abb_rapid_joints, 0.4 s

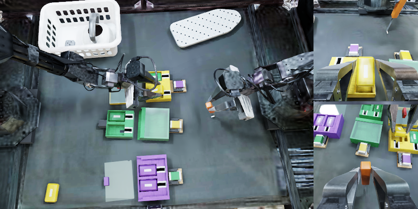R joints 5 -35 65 4 15 -4, -35 -181 134, -9 70 -71, 99 12 -1, 16. L joints 11 19 39 18 -31 -12, 55 -29 67, -1 -88 -47, -100 0 2, 33. Camera -279 -7 831, 34 -2 -94, -6 -100 0
T_ROB_R: MoveAbsJ [5.1,-35.4,64.6,4.0,14.7,-4.1], vmax, fine, tool0;
T_ROB_R: g_MoveTo 16.2;
T_ROB_L: MoveAbsJ [11.1,18.9,39.2,18.3,-31.3,-12.0], vmax, fine, tool0;
T_ROB_L: g_MoveTo 33.1;

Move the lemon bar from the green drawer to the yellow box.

T_ROB_R: MoveAbsJ [5.1,-35.4,64.6,4.0,14.8,-4.1], vmax, fine, tool0;
T_ROB_R: g_MoveTo 0.2;
T_ROB_L: MoveAbsJ [11.3,20.9,39.2,17.7,-33.1,-12.3], vmax, fine, tool0;
T_ROB_L: g_MoveTo 0.0;
